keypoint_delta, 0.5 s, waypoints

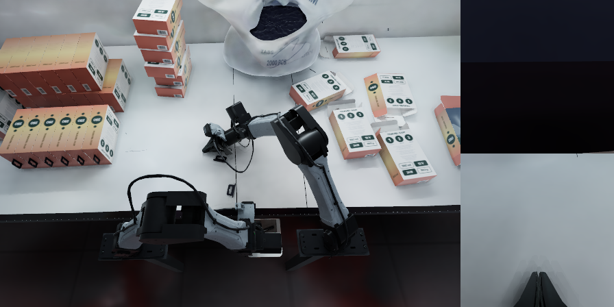R -110 837 484, -87 41 -25, -27 3 96, 2. L 36 910 215, 6 87 48, 100 -7 1, 3. Camera 851, -2 87 49, 100 2 0

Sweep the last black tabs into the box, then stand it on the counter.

R504500491504500491500500499 L443494490495499501503499501
